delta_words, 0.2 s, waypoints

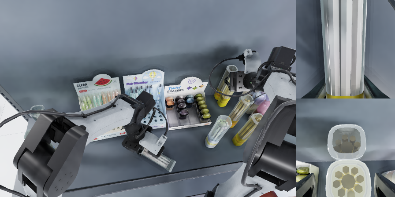R 327 551 489, -15 70 70, 99 5 16, 66. L -20 691 272, 20 97 -15, -51 -3 -86, 35. Camera 708, 0 81 59, 100 0 0

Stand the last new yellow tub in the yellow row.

R left 16 up 53 near 28 tipnear 1 ccw 1 tipleft 6 L right 18 up 59 away 15 ccw 7 tipright 7 close 35
